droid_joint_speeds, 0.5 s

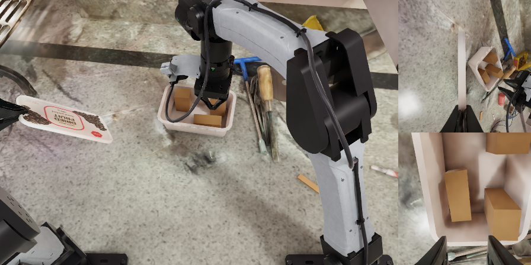R joints 33 122 108 -75 -2 -46, 344 -17 110, 0 3 -100, 98 -19 -1, 34. L joints 46 75 73 -85 42 -5, 225 321 237, 50 -44 -75, 57 -48 67, 5. Camera -120 -10 730, 52 3 -85, 1 -100 -3

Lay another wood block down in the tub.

[-0.37, -0.34, -0.67, 0.65, -0.62, -0.26, 0.53, 0.00, 0.00, 0.00, 0.00, 0.00, 0.00, 1.00]
